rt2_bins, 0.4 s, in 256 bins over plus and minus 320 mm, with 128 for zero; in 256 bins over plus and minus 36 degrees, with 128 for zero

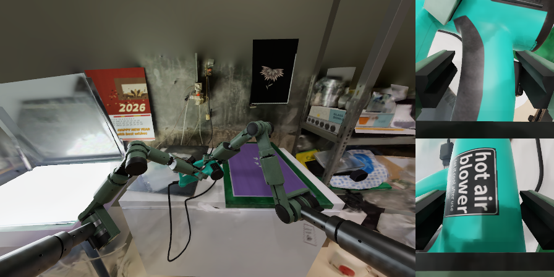R 709 -15 147, 46 47 -76, 33 -88 -35, 67. L 633 31 143, 45 -62 -64, -81 -58 0, 56. Base. Camera 92 0 555, 92 0 -39, 0 -100 0

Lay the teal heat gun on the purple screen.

0 128 127 126 125 128 130 165 128 127 130 127 126 128 0 128 128 128
